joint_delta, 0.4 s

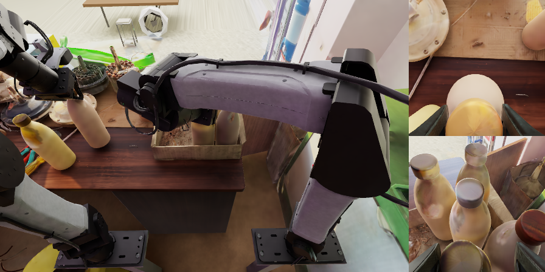R joints 60 100 87 -71 58 78, 291 -20 223, 77 -37 -53, -40 -91 7, 59. L joints 22 87 83 -61 10 19, 338 347 210, 45 0 -89, 2 -100 1, 43. Camera -97 -19 568, 62 0 -78, -1 -100 -2

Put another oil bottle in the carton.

R386383553435303247514 L307507687362405309457
